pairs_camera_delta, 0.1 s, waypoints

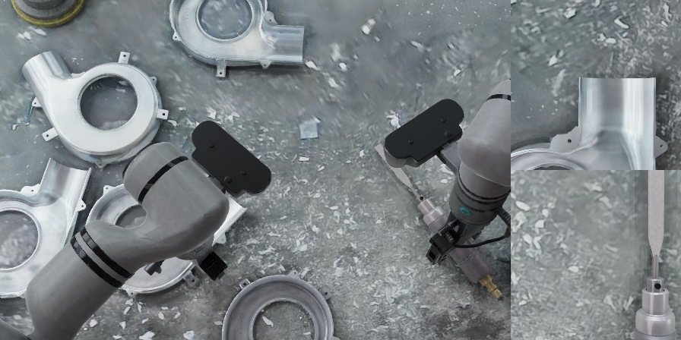R 263 95 933, 11 43 90, 82 -55 17, 55. L -74 112 916, -1 30 95, 74 65 -20, 29. Camera 948, 0 -30 -95

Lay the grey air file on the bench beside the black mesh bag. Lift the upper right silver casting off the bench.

R: position x=+0 y=+5 z=+9 rotation rx=-0.2 ry=-0.1 rz=+0.2 grip=-41 | L: position x=+2 y=+7 z=+17 rotation rx=-0.1 ry=+0.1 rz=-0.1 grip=-1
